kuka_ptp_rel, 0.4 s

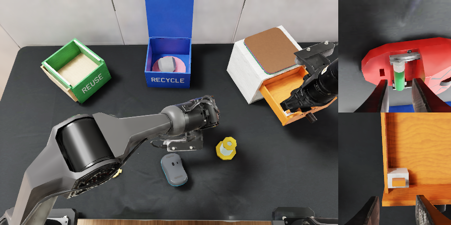R joints -2 84 -61 2 64 -25, 289 -306 170, 13 5 -99, 39 -92 0, 31. L joints -59 130 -92 32 55 100, 321 -30 45, 41 14 -90, -9 99 11, 20. Camera -1 -5 718, 44 3 -90, 0 -100 -3

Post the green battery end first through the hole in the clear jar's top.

R: GRIP(32.0)
L: PTP_REL {A1 0.80, A2 0.74, A3 0.67, A4 0.31, A5 -1.71, A6 -0.45}
L: GRIP(18.8)
